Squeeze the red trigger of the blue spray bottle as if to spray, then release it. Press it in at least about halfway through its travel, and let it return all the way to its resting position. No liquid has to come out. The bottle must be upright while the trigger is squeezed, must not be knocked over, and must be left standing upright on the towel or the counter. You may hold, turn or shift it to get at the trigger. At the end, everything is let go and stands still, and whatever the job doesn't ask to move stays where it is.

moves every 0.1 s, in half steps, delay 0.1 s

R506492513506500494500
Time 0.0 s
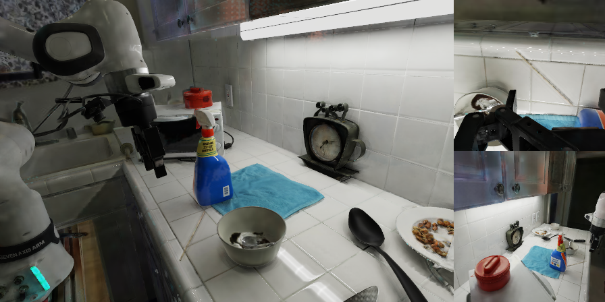C522 R457561380515598486448520583088e333471360

R512482523512498490500
R521468544520496480500
R525456562531496474500
R526448576536494470500
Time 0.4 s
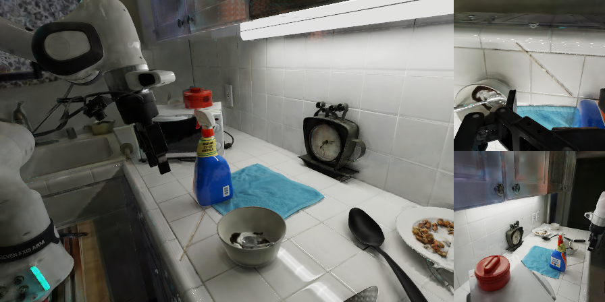C522 R461558383522597492449519584088e332472359

R524444579539492468500
R522444580541492467500
R521446582541492467500
R521446582541492467500
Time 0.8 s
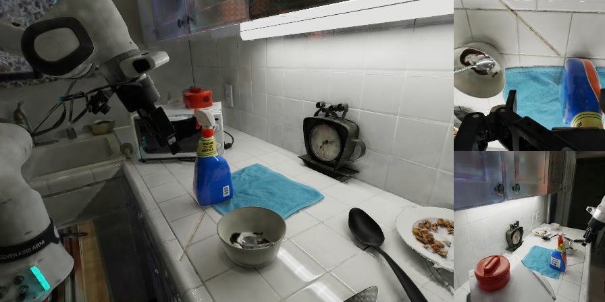C522 R467548395539591511450511586088e328476353

R521446582541492467500
R521446582541492467500
R522446580541492467500
R516454570535492473500
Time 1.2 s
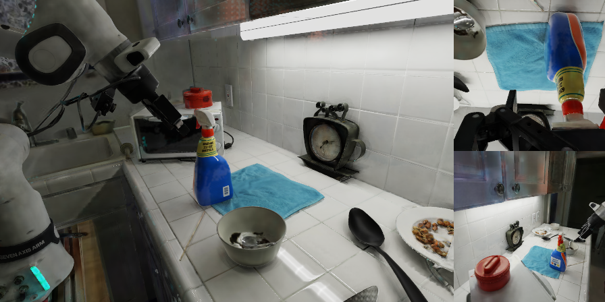C522 R472540406554580528448505585088e327479348

R511464559528492477500
R503476538520494487500
R499486524514496491500
R496492512510498496500
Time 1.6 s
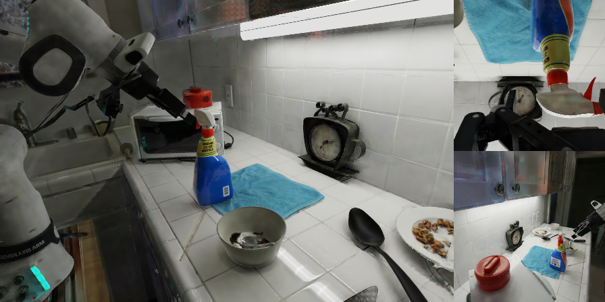C522 R474537411558574535447502585088e328480344

R495494508506498498500
R495496508506498498500
R495496508506498498500
R495496508
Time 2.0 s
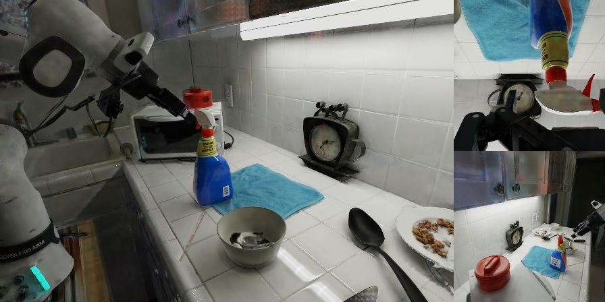C522 R474537411559573536447501585088e328481344

R494498506
R497498502
R498500501
hold
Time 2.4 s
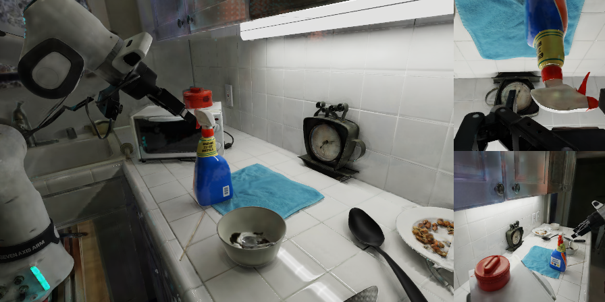C522 R473536412559572538446499584088e328482343

hold
hold
hold
R500508512499498498500
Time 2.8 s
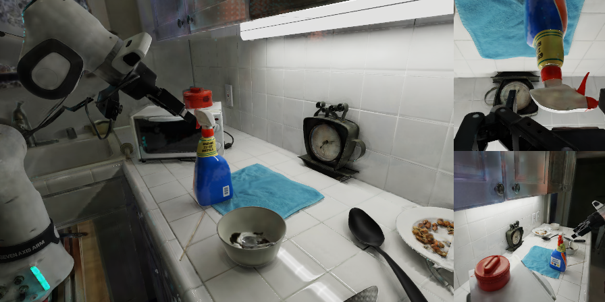C522 R473536412559572538446500584088e328482342

R497516525501496497500
R503532543504494495500
R510546553505492492500
R524556553505492492500
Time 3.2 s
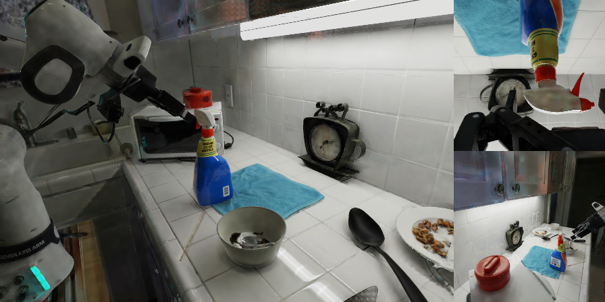C522 R472538417560568541444500583088e331480342

R533558545504492495500
R532546532501494497500
R535538523501496497500
R535530518
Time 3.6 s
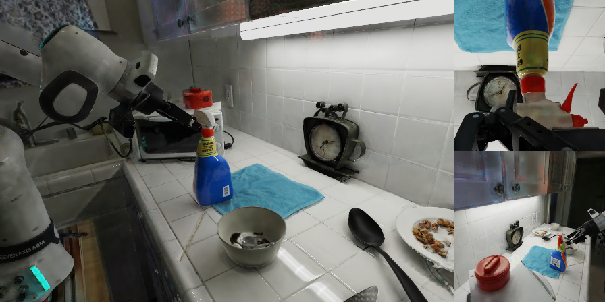C522 R475545423561565545441500581088e341474342

R534526516
R531522516499500498500
R526514512
R525510510
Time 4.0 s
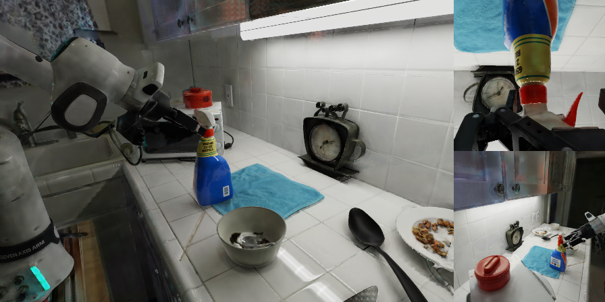C522 R478549424562564546441500580088e348470344

R525510510500500500500
R525508510
R523508509
R521506511499500498500
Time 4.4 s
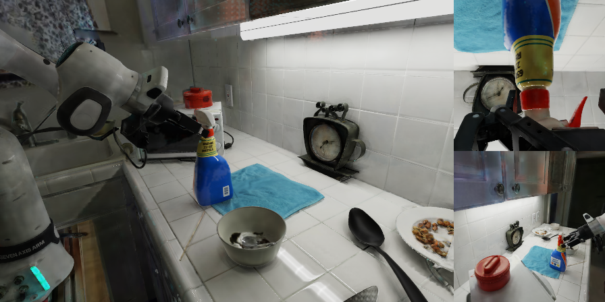C522 R480551425562563546441499580088e352468345

R521506511
R517504508
R516502507
R515500505
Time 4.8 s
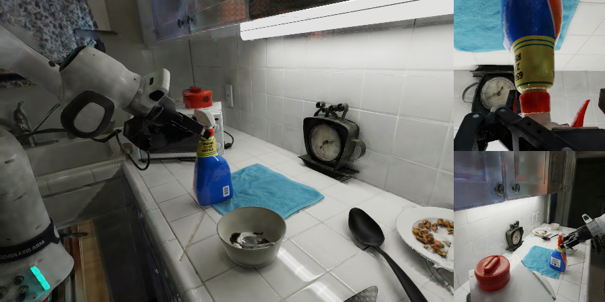C522 R481552426563563546441500581088e355467346

R512498504
R512498504
R510498505
R510498505
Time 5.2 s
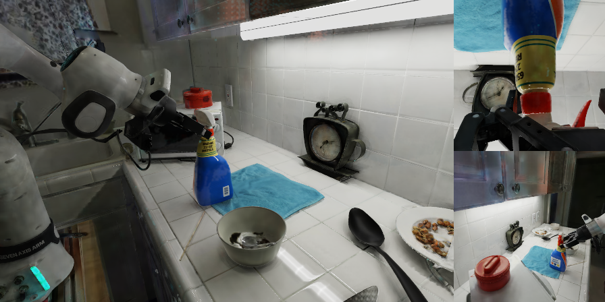C522 R481551426563563546441500581088e356466347

R508500505
R506502501
hold
hold
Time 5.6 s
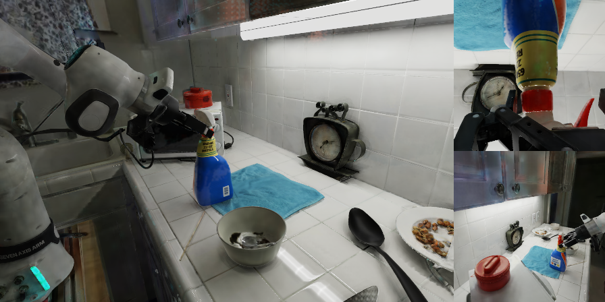C522 R482551427563563546441500581088e357466347

hold
hold
hold
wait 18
R501498497500500500488
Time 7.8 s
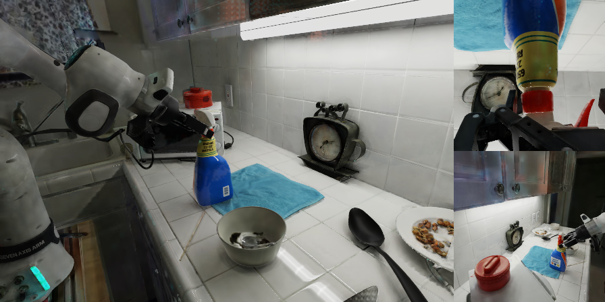C522 R482551426563563546441500581088e357466347

R502498496500500500488
R502498492500500500481
R504498488500500500490
R504496488500500500481
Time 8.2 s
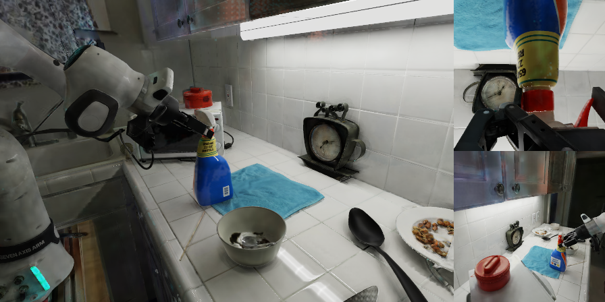C522 R483551425563563546441501581067e357466347

R503498489501500502490
R502498492499500503491
R499502498
hold
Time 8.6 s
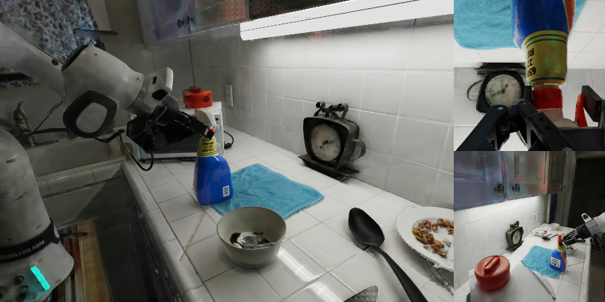C522 R483550424564562546441500581057e356467345

hold
R497502507499498503510
R496504512499498503510
R493504516498498501519
R495506515498500501510
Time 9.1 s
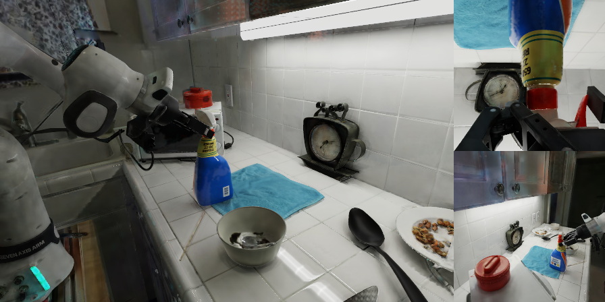C522 R483551425563562546441500580069e357467345

R496504512498500501520
R497504507499502503510
R492496498498502504509
R486488492497502507500
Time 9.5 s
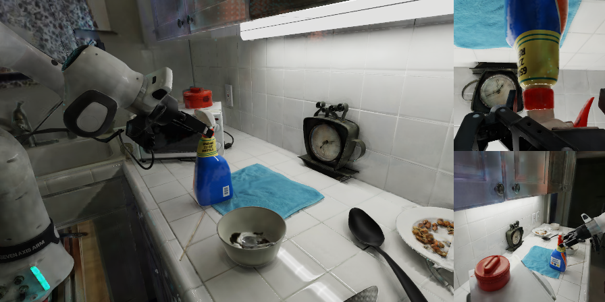C522 R482551426563562547440501580088e355467345

R470472479496504509500
R460456466495504510500
R445434454494506513500
R434420444492506514500
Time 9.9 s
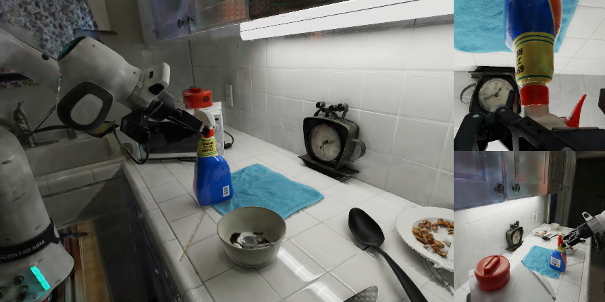C522 R476546423558568545438500579088e343474342

R432414444491506513500
R433412443491508513500
R453438456494508509500
R474464469494508506500
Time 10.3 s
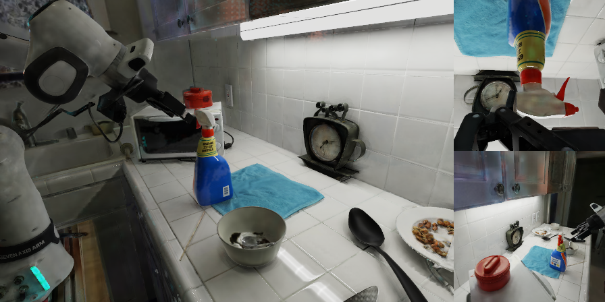C522 R467535417555571544438500578088e329484338

R491488482496508505500
R501502487496510505500
R505506490495510503500
R507506489495510503500
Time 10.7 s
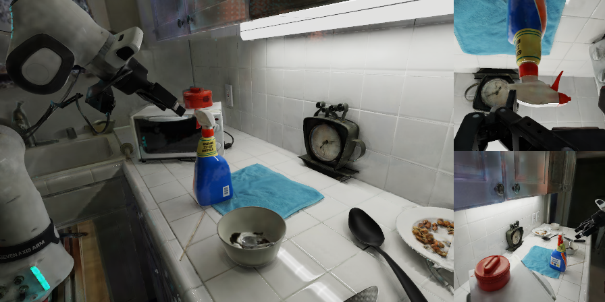C522 R466533416554571544438499578088e325488337

R507506489495508503500
R507506489495506503500
R507502493497504502500
R505498497
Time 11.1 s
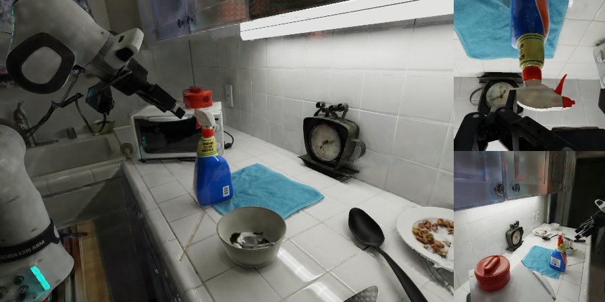C522 R466535415555573541440500580088e324487338

R504496500
R503496501
hold
hold
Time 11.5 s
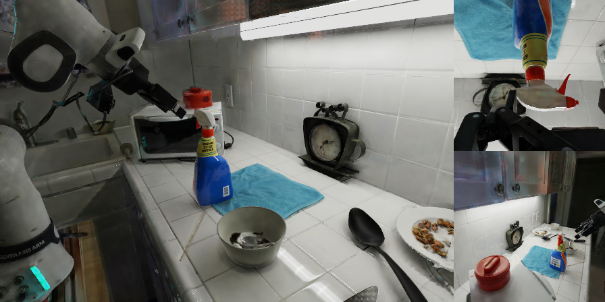C522 R467534415555573540441500581088e325487339

hold
hold
hold
hold
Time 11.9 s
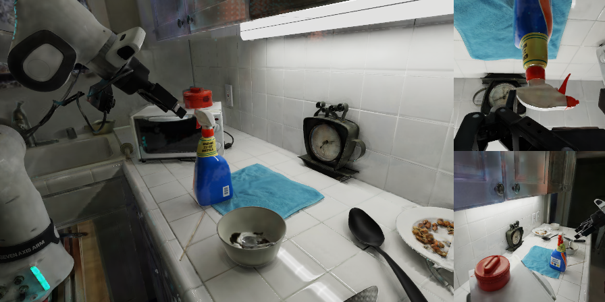C522 R467534415555573540441500581088e325486339

hold
hold
hold
hold
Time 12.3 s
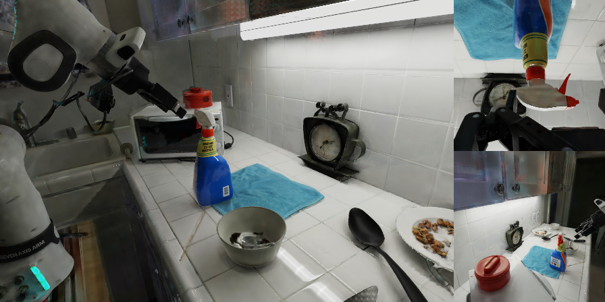C522 R467534415555573540441500581088e325486339

hold
hold
hold
hold
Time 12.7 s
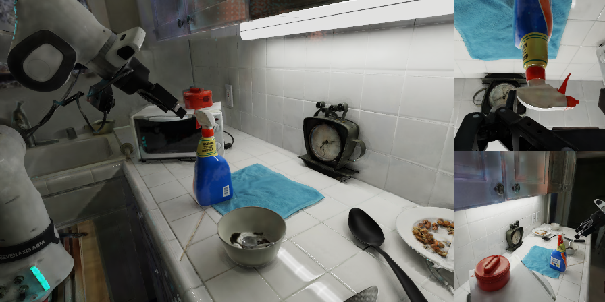C522 R467534415555573540441500581088e325486339

done
